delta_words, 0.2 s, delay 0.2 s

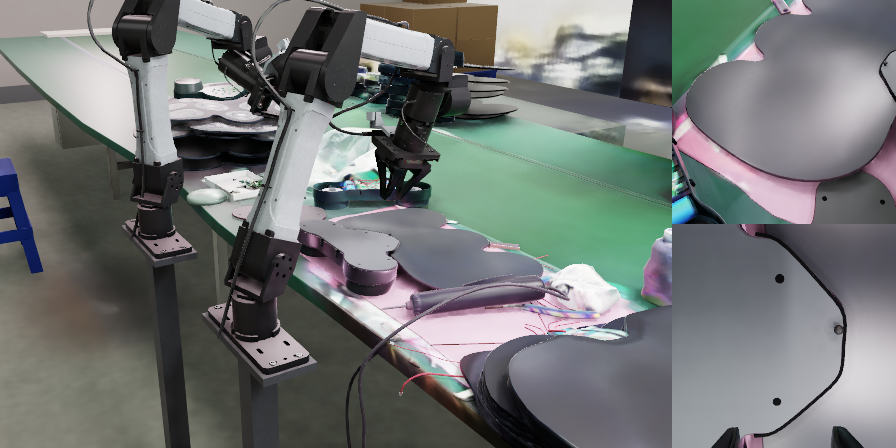R 98 391 1199, -27 96 13, 85 17 50, 30. L -76 304 1460, 79 48 -38, -43 -1 -90, 93. Camera 526, 0 35 94, 100 0 0

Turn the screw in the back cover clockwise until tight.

R right 11 down 47 away 32 tipnear 2 ccw 41 tipright 11 close 1 L left 25 up 29 away 3 tipnear 2 cw 4 tipright 4 open 5
